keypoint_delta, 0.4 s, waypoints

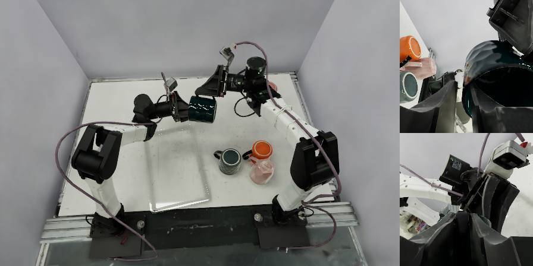R -9 579 508, -99 3 16, 13 73 67, 15. L -22 666 480, 98 -10 15, -7 -97 -21, 14. Camera 919, -1 86 51, 100 1 0

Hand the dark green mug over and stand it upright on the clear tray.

R496492500503506508498484489 L501507499501518513498490505
